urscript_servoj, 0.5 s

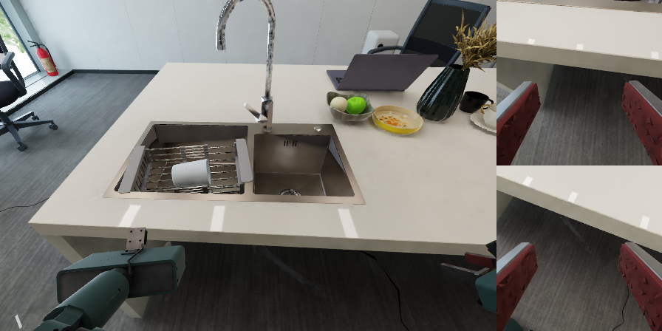R joints 79 35 92 132 -10 -32 -62, 616 -373 122, 61 22 -76, 34 -94 1, 48. L joints -124 -121 156 -123 66 107 -25, 658 189 99, 71 8 -70, 11 -99 -1, 50. Base. Camera 426 1 528, 74 0 -67, 0 -100 0
servoj([1.3796, 0.6178, 1.6004, 2.2961, -0.1799, -0.5508, -1.0801]) # right
rq_move(112) # right
servoj([-2.1693, -2.1196, 2.7157, -2.1463, 1.1500, 1.8754, -0.4390]) # left
rq_move(108) # left
set_base([0.000, 0.000, 0.0000])

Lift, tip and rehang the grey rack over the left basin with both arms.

rq_move(114) # right
rq_move(114) # left
set_base([0.021, 0.013, 0.0000])
